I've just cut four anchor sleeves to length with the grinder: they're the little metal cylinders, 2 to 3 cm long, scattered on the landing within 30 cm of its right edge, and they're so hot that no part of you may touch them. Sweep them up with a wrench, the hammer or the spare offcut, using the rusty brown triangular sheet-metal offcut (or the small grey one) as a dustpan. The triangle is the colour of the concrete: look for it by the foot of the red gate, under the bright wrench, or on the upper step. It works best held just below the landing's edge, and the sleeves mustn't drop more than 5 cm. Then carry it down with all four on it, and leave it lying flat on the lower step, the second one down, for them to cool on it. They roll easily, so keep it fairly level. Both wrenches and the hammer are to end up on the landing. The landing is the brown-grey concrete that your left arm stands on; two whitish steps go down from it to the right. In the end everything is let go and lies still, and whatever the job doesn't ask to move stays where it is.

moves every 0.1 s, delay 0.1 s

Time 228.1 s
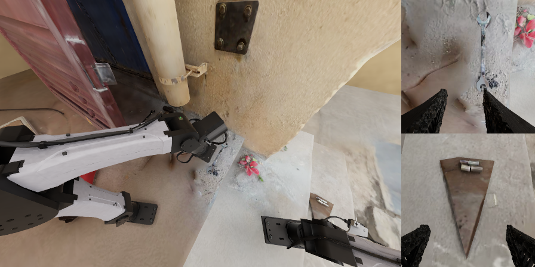C554 R661691237534580550584498446093 L502611305519594530584500446046

R492465503507498500500
R494473505507498499500
R495478506507498499500
R499483505506499498500
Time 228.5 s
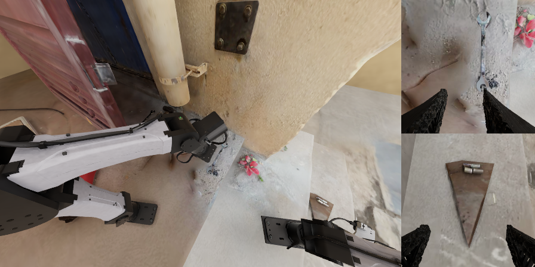C554 R660687236532580550585499447093 L502611305519594530584500446046

R502485503505500498500
R506487502505500497500
R508488501504501497500
R509489500504501497500
R509489500504501497500
R509489500504501497500
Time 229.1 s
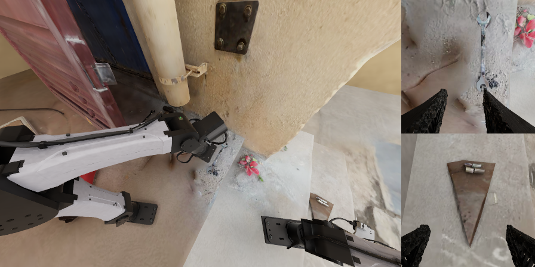C554 R660687236532580550585499447093 L502611305519594530584500446046

R507489501504501497500
R506489501504501497500
R506489501504501497500
R505489501504500497500
R505489501504500497500
R506489501504500497500
R506489501504500497500
R505489502504500497500
R505489501504500497500
R506489501504500497500
R505489502504500497500
R505489501504500497500
R505489501504500497500
R505489501504500497500
R505489501504500497500
R505489501504500497500
R505490502504500498500
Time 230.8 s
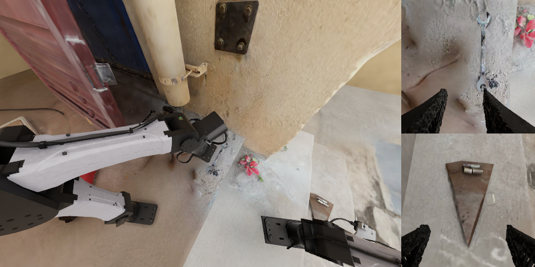C554 R661687236533580551585499447093 L502611305519594530584500446046

R505491502503500498500
R504492502
R504494501
R503494501
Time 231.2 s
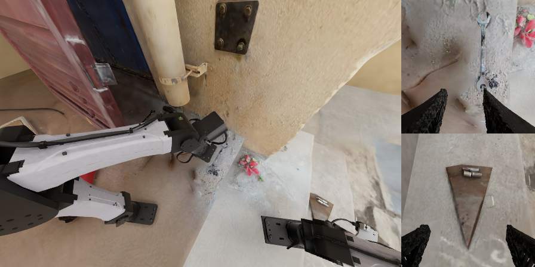C554 R661686236534578552585499447093 L502611305519594530584500446046

done
